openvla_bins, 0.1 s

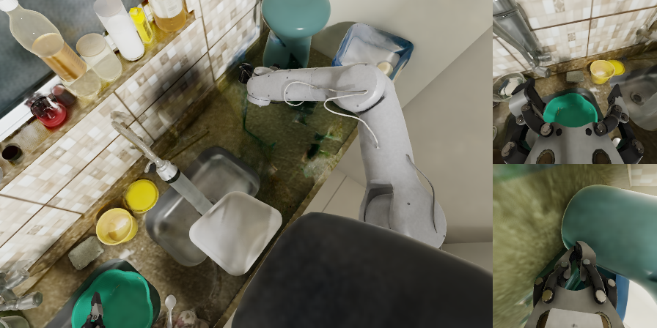R 118 -357 972, 28 -47 84, 21 -82 -53, 0. L -412 341 571, -59 -63 50, 80 -55 25, 121. Camera 869, 0 -34 -94

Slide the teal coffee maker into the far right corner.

129 127 127 128 128 128 0 128 128 128 128 128 128 255
